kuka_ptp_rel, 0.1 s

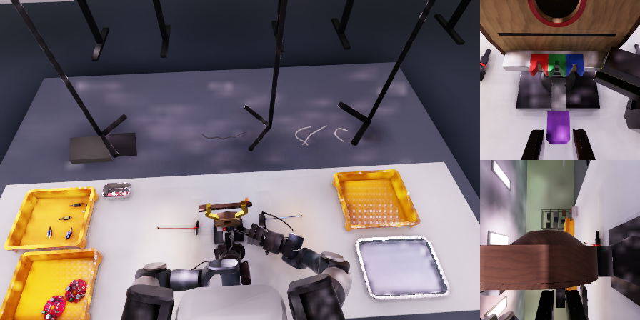R joints -44 -35 61 -54 169 53 -154, 369 -31 114, 41 91 1, 0 1 -100, 8. L joints -47 23 -75 -109 -18 95 0, 304 11 96, 70 2 -71, 3 -100 0, 21. Camera -98 -22 1317, 57 -2 -82, -5 -100 -1

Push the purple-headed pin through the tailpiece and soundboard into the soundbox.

R: PTP_REL {A1 0.02, A2 0.05, A3 0.01, A4 0.00, A5 -0.03, A6 -0.01, A7 -0.04}
R: GRIP(0.0)
L: PTP_REL {A1 0.00, A2 -0.04, A3 -0.02, A4 0.02, A5 -0.05, A6 0.01, A7 -0.03}
L: GRIP(0.0)
